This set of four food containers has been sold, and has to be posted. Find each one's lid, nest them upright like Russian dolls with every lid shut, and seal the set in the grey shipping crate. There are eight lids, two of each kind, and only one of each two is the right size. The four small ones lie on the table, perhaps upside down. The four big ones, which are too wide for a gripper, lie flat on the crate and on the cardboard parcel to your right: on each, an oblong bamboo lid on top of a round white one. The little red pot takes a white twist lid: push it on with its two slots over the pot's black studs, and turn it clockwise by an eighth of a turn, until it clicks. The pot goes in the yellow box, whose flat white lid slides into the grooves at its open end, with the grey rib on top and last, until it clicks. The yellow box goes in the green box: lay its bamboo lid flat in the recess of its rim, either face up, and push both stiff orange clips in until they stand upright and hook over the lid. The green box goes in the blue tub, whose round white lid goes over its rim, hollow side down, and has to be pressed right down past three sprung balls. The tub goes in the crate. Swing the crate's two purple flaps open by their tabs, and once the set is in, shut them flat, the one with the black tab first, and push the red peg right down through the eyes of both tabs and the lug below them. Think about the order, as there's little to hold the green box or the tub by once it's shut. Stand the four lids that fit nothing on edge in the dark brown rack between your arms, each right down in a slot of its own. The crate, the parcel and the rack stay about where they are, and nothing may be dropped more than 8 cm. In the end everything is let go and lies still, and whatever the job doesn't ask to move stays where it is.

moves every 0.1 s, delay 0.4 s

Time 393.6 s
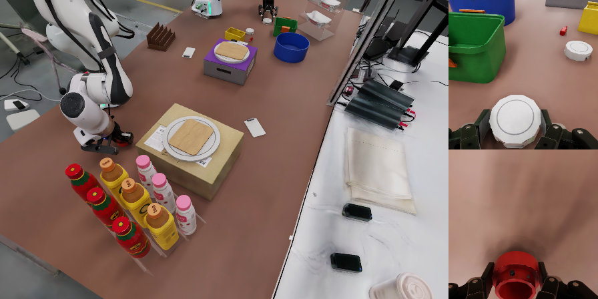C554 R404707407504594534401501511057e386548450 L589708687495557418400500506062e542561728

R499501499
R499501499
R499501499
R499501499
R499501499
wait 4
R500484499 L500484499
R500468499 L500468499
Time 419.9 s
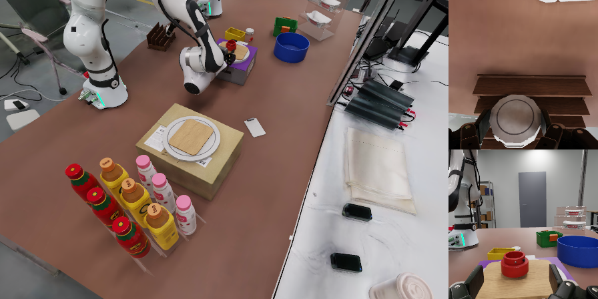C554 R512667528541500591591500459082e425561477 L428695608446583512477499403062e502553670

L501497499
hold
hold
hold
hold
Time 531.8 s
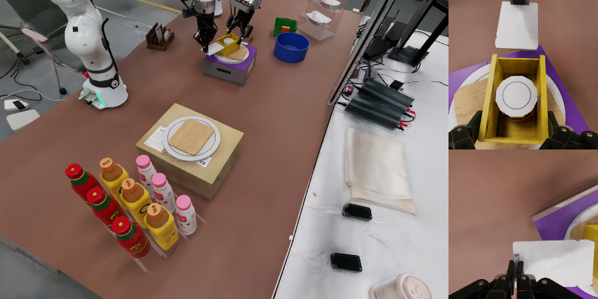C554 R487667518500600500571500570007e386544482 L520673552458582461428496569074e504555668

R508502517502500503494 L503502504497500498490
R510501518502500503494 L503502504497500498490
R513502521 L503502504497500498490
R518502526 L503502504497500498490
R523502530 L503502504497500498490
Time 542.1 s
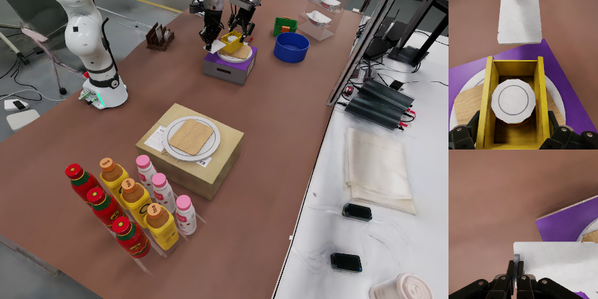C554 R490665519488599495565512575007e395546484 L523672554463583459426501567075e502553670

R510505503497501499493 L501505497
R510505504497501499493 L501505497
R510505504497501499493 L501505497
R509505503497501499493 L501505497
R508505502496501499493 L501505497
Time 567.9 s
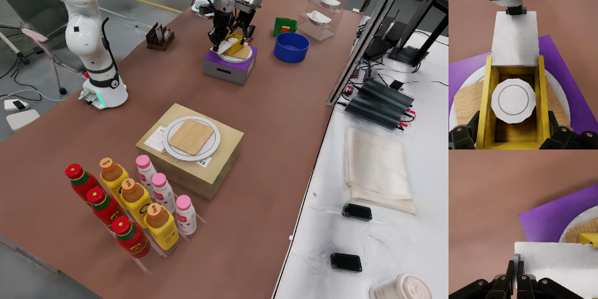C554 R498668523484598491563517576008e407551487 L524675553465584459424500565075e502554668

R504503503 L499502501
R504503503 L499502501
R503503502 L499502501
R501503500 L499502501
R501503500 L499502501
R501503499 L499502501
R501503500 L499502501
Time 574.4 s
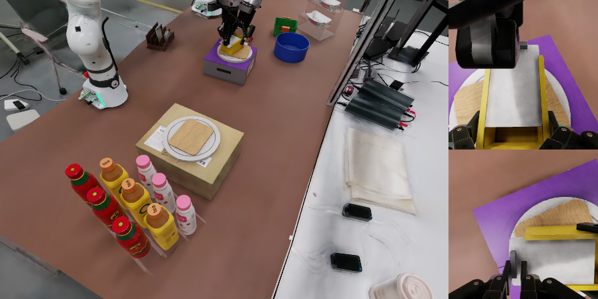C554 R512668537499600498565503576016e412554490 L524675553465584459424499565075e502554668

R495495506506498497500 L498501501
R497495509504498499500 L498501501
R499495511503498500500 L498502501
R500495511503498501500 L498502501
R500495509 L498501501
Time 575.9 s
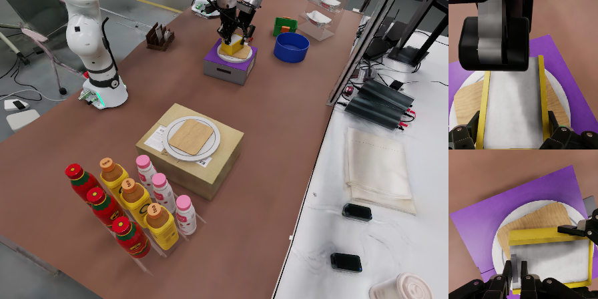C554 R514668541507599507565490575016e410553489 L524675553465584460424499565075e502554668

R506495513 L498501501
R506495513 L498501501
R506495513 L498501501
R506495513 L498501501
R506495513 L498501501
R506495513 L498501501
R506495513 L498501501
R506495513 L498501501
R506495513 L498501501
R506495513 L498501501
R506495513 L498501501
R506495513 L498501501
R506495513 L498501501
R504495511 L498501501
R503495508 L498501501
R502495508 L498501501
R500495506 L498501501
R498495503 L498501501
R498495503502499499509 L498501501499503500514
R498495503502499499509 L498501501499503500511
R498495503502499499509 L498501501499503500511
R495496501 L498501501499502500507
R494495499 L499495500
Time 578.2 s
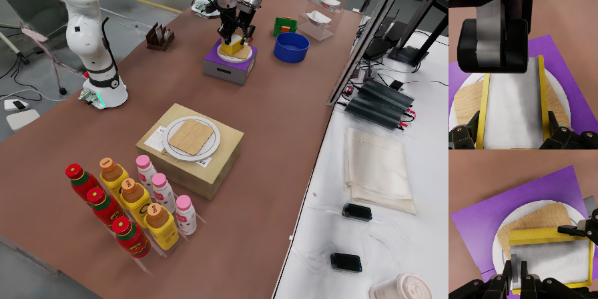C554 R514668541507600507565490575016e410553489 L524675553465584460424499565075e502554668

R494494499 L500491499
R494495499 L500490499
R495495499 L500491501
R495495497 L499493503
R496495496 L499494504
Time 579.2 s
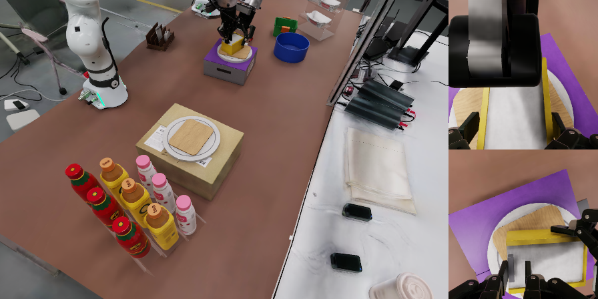C554 R514667543508599509564488576025e410553489 L524676552465585460425501567085e503555667

hold
hold
hold
hold
hold
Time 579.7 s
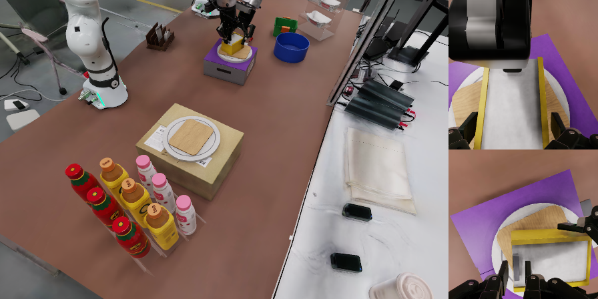C554 R513667542507599509564489576025e409552489 L524675554464584460425500566085e503554668

R500488499 L502488502
R499476497 L505476505
R489466484501502500500 L507464508
R480460472501504500500 L509457511
R477467460500511500507 L508453511503498499500
R474478453500517500507 L506453510505495499500
R480489464500516500507 L503466508505495499500
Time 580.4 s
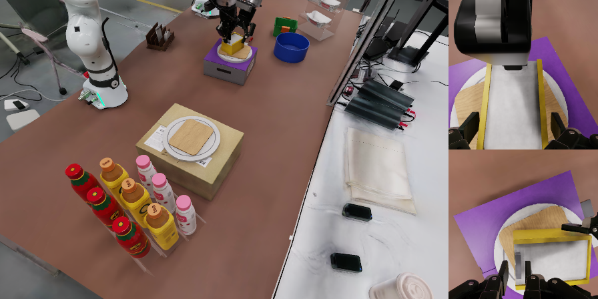C554 R512664541507599509564489576025e407551488 L524672554463583459425500567085e502553670

R483497466500521501506 L499479503507489499494
R486500468500525501505 L497491498510483499494
R489501468500528501509 L494499494512478499490
R490500468500530501500 L494501490512476498500
R492498470500530501506 L494502487511475497491
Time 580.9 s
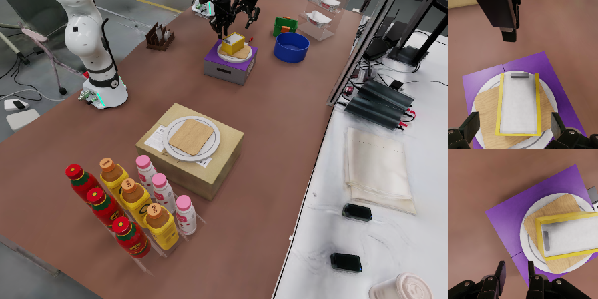C554 R506654528507599508573489567032e395546484 L527654556464583458424499564085e501548679

R492497472500531501500 L495501487511474497495
R493496475500531501500 L497501486510474497491
R494497476500531500500 L498501485510474497500
R494497478500530500500 L498500483510474497492
R494497478499530500500 L499501481509474497495
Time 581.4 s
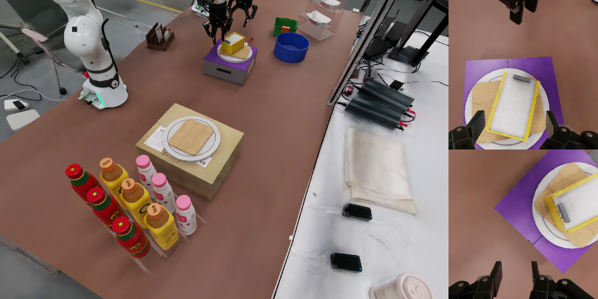C554 R501655517507600506591491540042e389545482 L523653555472588462410490542072e499547681

R495497479499530501500 L499502479509474497491
R496496479499531501500 L498504478510475497495
R497496478499531501500 L498507477511475497491
R497497478498531500500 L498508476511475497500
R497497478498530500505 L499508475511475497491
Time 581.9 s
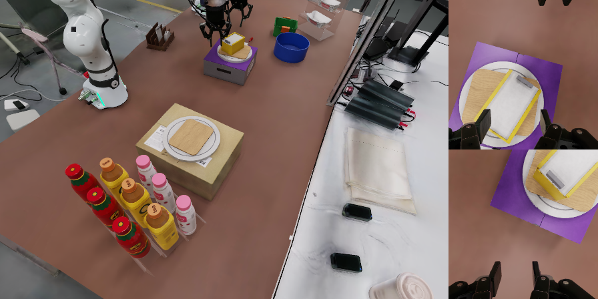C554 R498655510506600505600493504043e386544480 L520652553483593467402485510061e497547680

R496497479498530500505 L499508475511475497495
R496496479498530501505 L499507475511475497491
R497496478498530501500 L499507475511475496495
R497496479498530501500 L499507475511475496492
R498497479497530500500 L499507475511475495495
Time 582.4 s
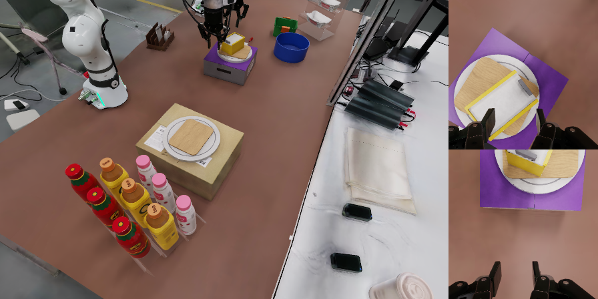C554 R496654504505600504595497468045e384544480 L517653550490597476404484477050e495549676

R498497480497530500500 L499507475511475495492
R497497480497530501500 L499507475511475495495e496527461
R497496479497530501500 L499507475511475494491e496529461
R498496479497531501500 L499508475511475494495
R498496479497531500500 L502508477508483495500
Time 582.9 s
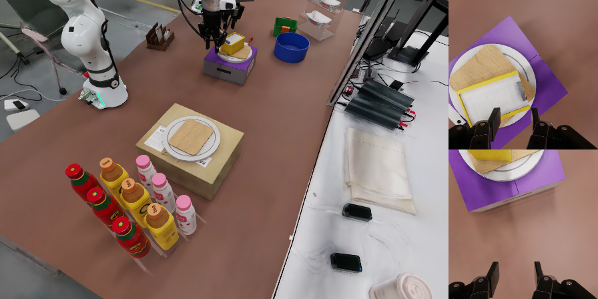C554 R494654498503600503577500437048e383544479 L514653547493599488416488447039e493554668

R498496480498530500500 L505508480505490495500
R499496484498522500500 L507508483502495495500
R499496485498520500500 L507506487501496495500
R499497487498520500500 L506505489501497495500
R499497488498520500500 L505504490501497495500
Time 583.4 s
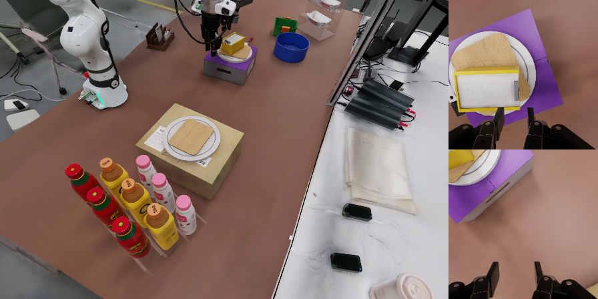C554 R493654493501600502549501413048e382544479 L511654544495600499433496426029e491559660

R499497487498521500500 L503505490501498496500
R499497486498522500500 L501505492
R499496487498521500500 L501503495
R500496490498515500500 L501501498
R501496493499509499500
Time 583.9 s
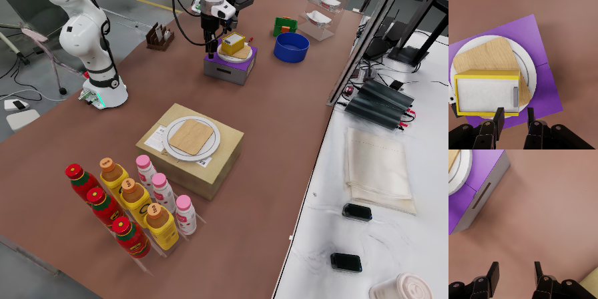C554 R491654489499600502528502404048e382544478 L513654542498600500436499423029e491562657

R502497495499506499500 L501497502
R502497495499505499500 L500498502
R502497496499505499500 L499499502
R502497496499504499500 L498499502
R502497497499503499500 L498499502
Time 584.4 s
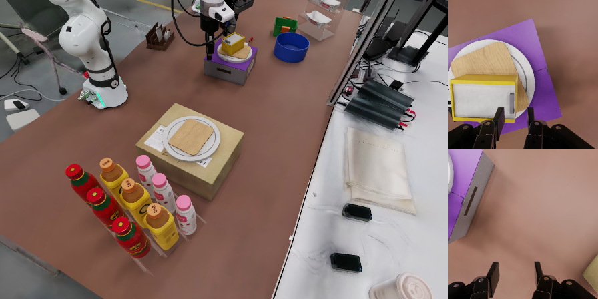C554 R491654487498600501512501401048e381544478 L513656539500600501437501423029e491564655

R501498498 L499499502
L499499502
L499499502
L499499503
L499499502
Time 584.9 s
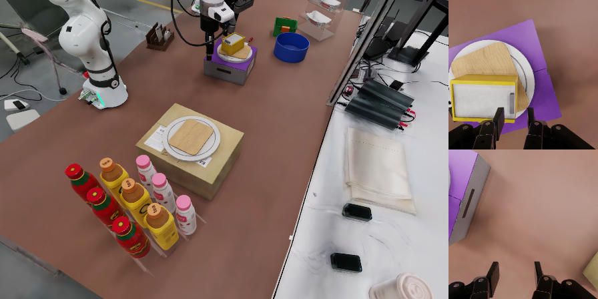C554 R491653486499600501507501400048e381544478 L513656539500600501437501423029e491564655

L499499503
R501501498 L500499502
R501500498 L500500502
L500500502
L500501502
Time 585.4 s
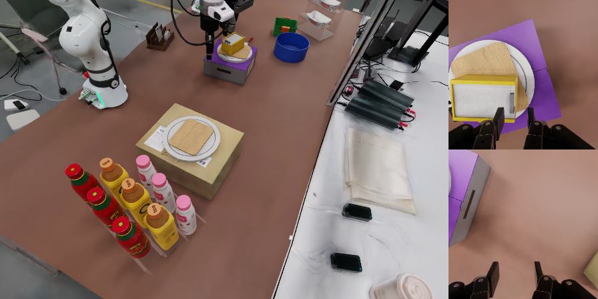C554 R491653486499600501507501400048e381544478 L513656539500600501437501423029e491564655

hold
hold
hold
hold
hold
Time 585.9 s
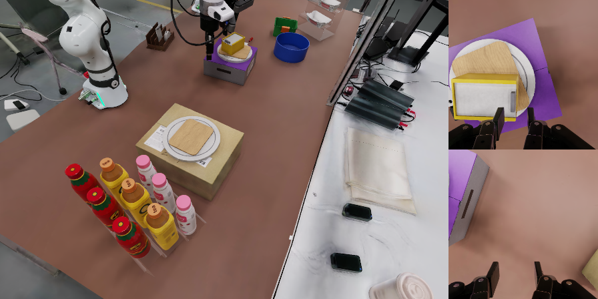C554 R491653486499600500508500400048e381544478 L513655540500600501437501423029e491563655

L502509501499502500500
L504516502499503500500
L505518503498503499500
L504519502
L503517500
L502514499
L502511498
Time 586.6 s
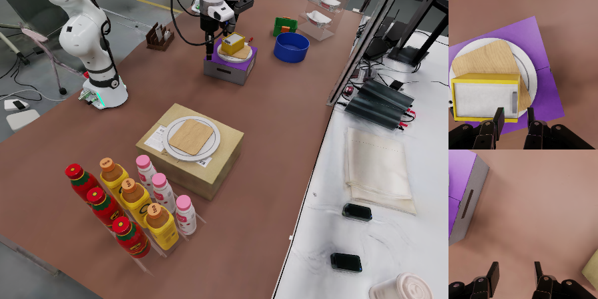C554 R491653486499600500508500400048e381544478 L513659541500600501436501423029e491563655

L502510497
L502510496
L502511496
L502512495
L502510495
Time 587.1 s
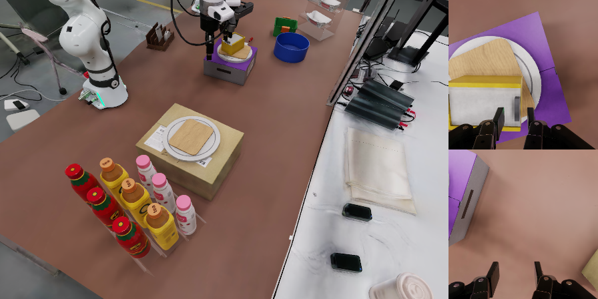C554 R491653486499600500508500400048e381544478 L514663542500600501436501424029e491563655

L502508494
L502506494
L503505493
L503504493
L503504493499501500471
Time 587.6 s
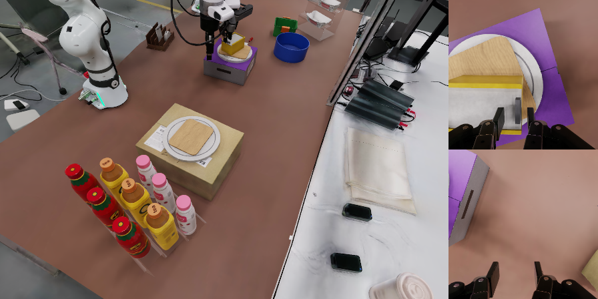C554 R491653486499600500508500400048e381544478 L514666543500600501435501424029e491563655

L503504494499501500471
L502504495500501500472
L502504495500500500486
L502503496500500500493
L502503496500500500493
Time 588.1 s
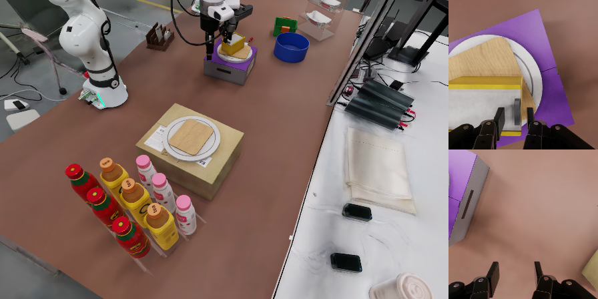C554 R491653486499600500508500400048e381544478 L514666542500600500435500424021e491563655

L502503497500500500493
L501503497
L501503498
L501503498
L501503499
L501503499
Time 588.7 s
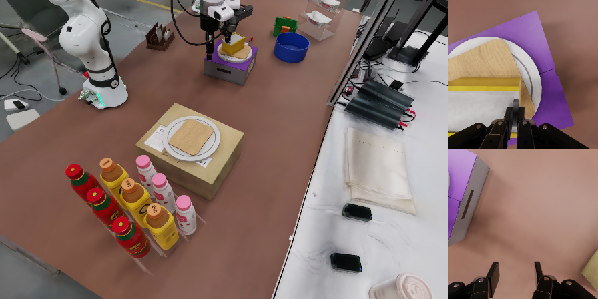C554 R491653486499600500508500400048e381544478 L514667542501600500434500425007e491564655

L500503499
L500503499
L500503500
L500503500
L500503500
L500503500
L500503500
L500503500
L500503500
L500503500
L500503500
L500503500
L500496501
L500489501
L504483506501502501493
L508476512501504501493
L516475525501508501493
L521475536501511501493
L519475541501511501493
R503502508500505500500 L519475549501512501493
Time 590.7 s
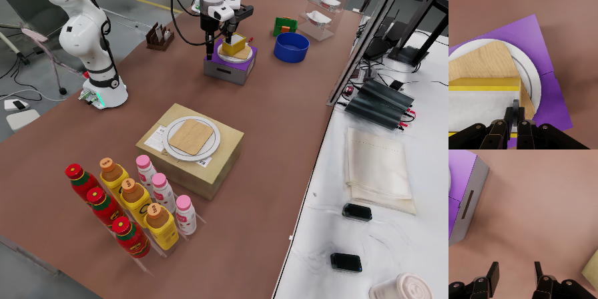C554 R491653486499600500508500400048e381544478 L515666541501600499433500425007e492564655

R507504516500511500500 L519475553500513500493
R509505519500512500500 L517476551500513500493
R512506525500515500500 L518477552499513500493
R514508527500517500500 L519478552499514500493
R514507525500517500500 L517479548498513499493
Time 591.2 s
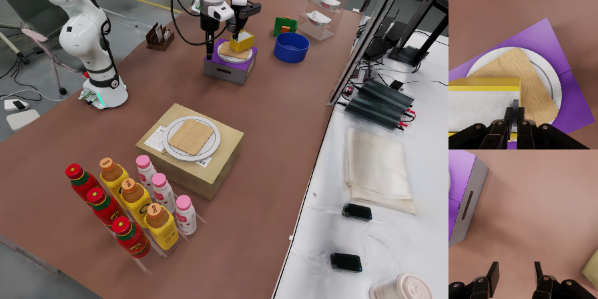C554 R491653486499600500505500400048e381544478 L525664547500600500424500435007e494561658

R515508526500517500500 L518480549498514499493
R516508527500518500500 L518480550498514499493
R515507525500517500500 L516481547499513500493
R515507526500518500500 L517481549499513500493
R516507527500519500500 L518482550498513499493
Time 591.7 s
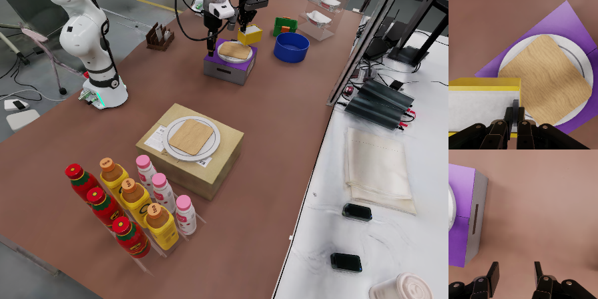C554 R495655496499600500481500402048e386544479 L536660562500600500413500451007e497553669

R515506524500517500500 L516483546498512499493
R515507525500517500500 L516484548498512499493
R516507526500518500500 L516485549498512500493
R515507524500517500500 L514486546498511500493
R516507526500518500500 L516488547498511500493
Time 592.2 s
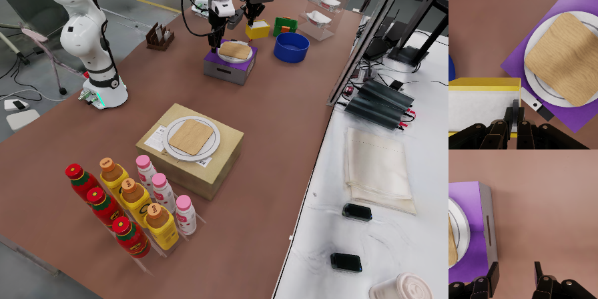C554 R499657505499600500460500408048e391545480 L545659574500600501407500464007e499549676

R516508527500519499500 L517488547498511499493
R515507525500517499500 L515489545498510499493
R515507526500517500500 L515490545498510499493
R515507527500518500500 L515491546498510500493
R515507525500517500500 L513491544497509500493
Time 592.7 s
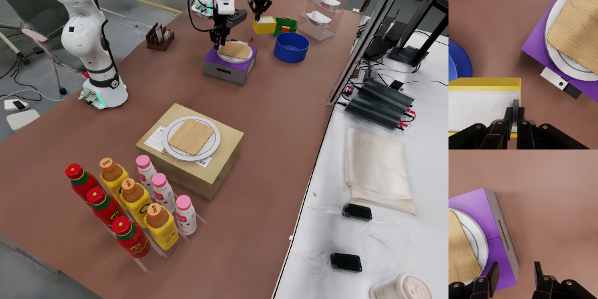C554 R504659516499600500437499422048e398547482 L556658589499600501402500479007e501546685

R515507526500518500500 L514492545497509500493
R516507526500518500500 L515492546497509499493
R515507525500517500500 L513493544497508499493
R516507526500518500500 L513494544497508500493
R516507526500518500500 L513495544497508500493
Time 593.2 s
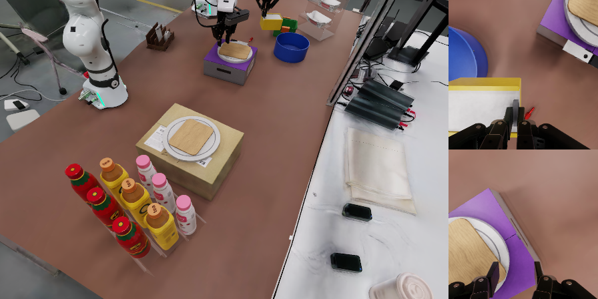C554 R507661525499600500422499437048e404549484 L566659601499600501401499489007e503545691

R515507525500518500500 L513495543498508500493
R515507525500517500500 L514496543498508500493
R515507525500518500500 L514497542497508500493
R515506524500518500500 L514497541497508499493
R516506524500518501500 L514498541497507499493
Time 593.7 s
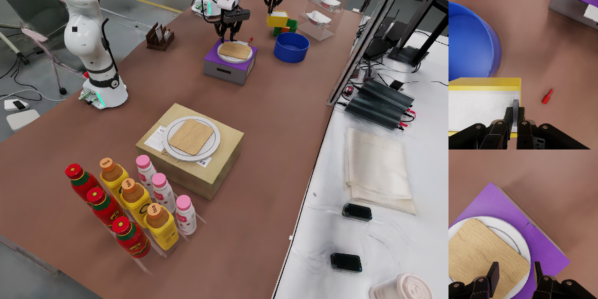C554 R512663536500600500408500460048e411553487 L578661617499600501400499500007e504544697

R516506523499518501500 L513498541497507500493
R516507523499518501500 L513499540497507500493
R515507522499518501500 L513500540497507500493
R514507522499517501500 L514501539497507500493
R514506522499517501500 L514502539497507500493
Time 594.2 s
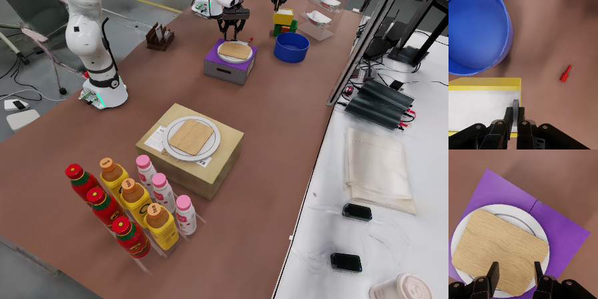C554 R516665545500600501402500481048e416556490 L588663630500600501400500507007e506543700

R510504514498512501500 L507501527497505500493
R511504515498513501500 L506502523498504500493
R511504514498513501500 L505503519498504500493
R511504515499513501500 L505503518498504500493
R510504513499512501500 L505504517498503500493
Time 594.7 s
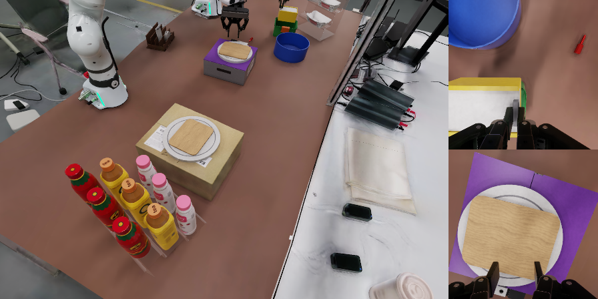C554 R521667555501600502400501504048e421561495 L598665646500600501401500515007e508543702

R508504508499508501500 L501503511498502501493
R507503507499508502500 L497501504
R507502507499507502500 L493499498497500501493
R506502507499507501500 L492498495497500501493
R506502508499507501500 L492498494497500501493
